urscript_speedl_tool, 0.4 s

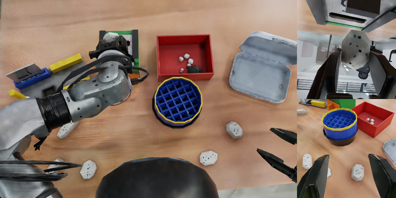R 251 532 45, -72 40 56, 64 9 76, 49. L -86 533 278, -13 56 82, -97 9 -22, 35. Camera 689, 0 97 25, 100 0 0

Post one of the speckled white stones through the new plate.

speedl(in_tool([0.000, 0.000, 0.000, 0.00, 0.00, 0.00]), a=5) # right
rq_move(98) # right
speedl(in_tool([0.008, -0.008, 0.014, 0.09, -0.11, 0.07]), a=5) # left
rq_move(255) # left
